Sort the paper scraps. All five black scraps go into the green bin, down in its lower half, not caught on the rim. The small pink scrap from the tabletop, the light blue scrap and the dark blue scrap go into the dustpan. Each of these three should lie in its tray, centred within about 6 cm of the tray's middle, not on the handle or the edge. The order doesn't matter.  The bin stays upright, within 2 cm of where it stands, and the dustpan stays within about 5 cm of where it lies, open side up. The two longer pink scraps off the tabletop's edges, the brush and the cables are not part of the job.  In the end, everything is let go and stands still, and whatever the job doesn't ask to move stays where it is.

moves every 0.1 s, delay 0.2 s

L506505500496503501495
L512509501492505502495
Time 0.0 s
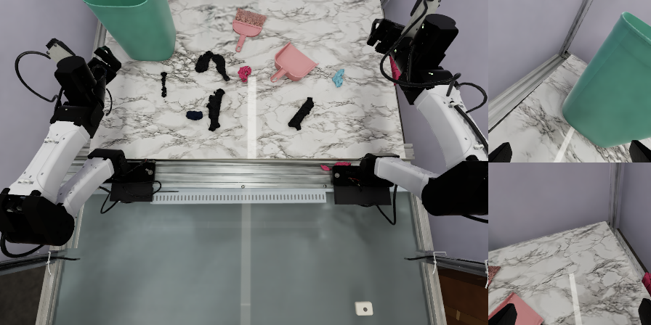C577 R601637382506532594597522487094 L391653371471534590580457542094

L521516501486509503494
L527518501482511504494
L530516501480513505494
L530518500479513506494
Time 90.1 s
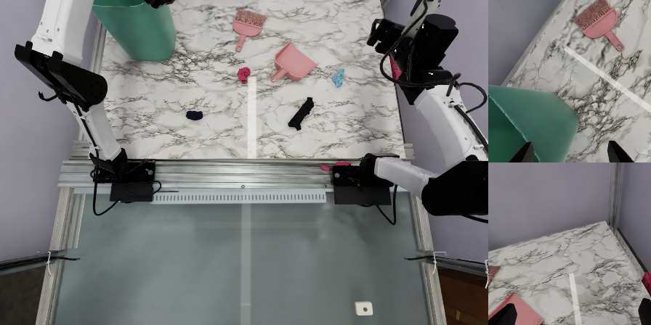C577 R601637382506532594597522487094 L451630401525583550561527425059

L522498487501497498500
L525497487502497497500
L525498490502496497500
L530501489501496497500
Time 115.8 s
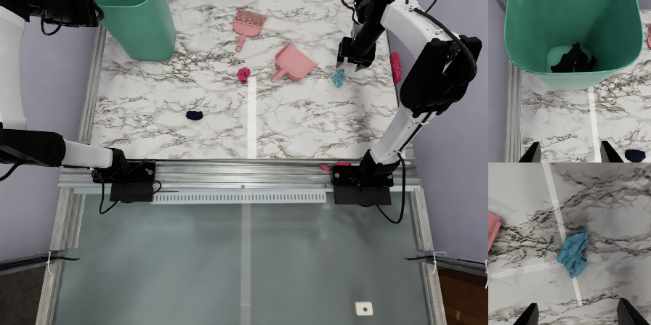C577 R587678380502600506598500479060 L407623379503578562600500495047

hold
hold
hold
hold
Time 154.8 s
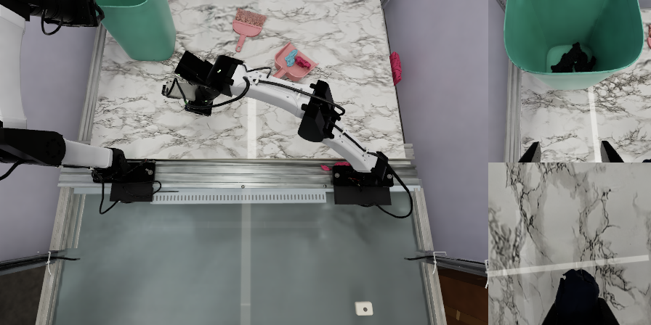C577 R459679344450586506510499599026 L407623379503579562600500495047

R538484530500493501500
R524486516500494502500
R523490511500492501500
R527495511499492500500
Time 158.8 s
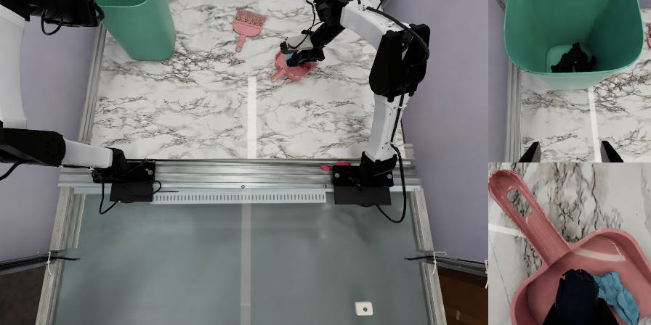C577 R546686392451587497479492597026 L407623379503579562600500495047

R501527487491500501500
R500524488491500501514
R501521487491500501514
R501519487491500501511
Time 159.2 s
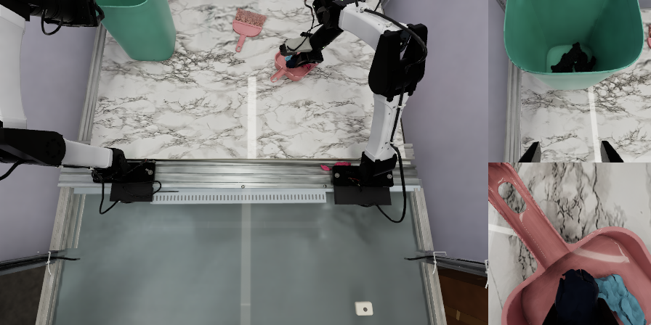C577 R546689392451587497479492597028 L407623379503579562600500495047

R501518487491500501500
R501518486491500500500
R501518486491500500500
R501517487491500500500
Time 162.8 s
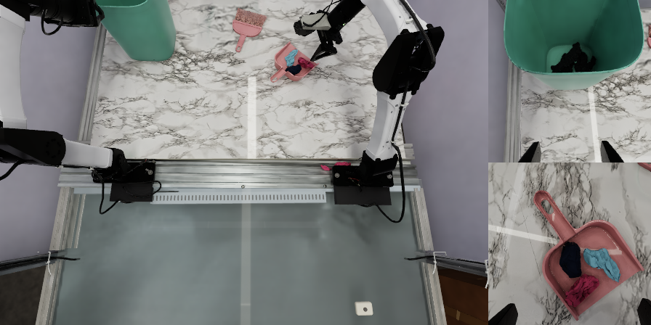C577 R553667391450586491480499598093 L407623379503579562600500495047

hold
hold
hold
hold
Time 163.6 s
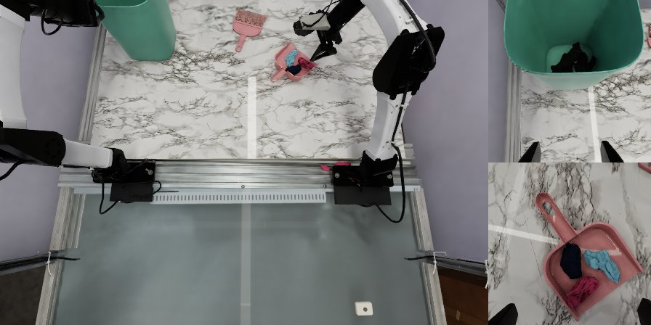C577 R553666391450586490480499598093 L407623379503579562600500495047

hold
hold
hold
hold
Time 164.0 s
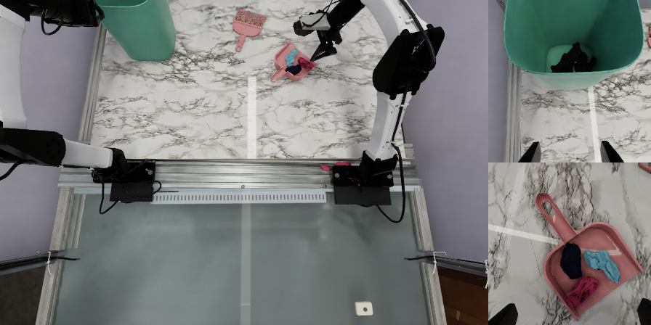C577 R553666391450586490480499598093 L407623379503579562600500495047

hold
hold
hold
hold
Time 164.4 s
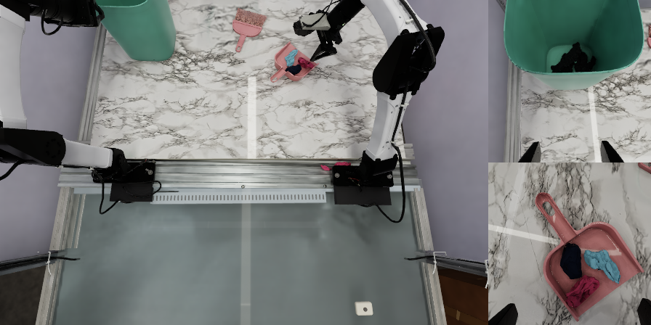C577 R553667391450586490480499598093 L407623379503579562600500495047

done
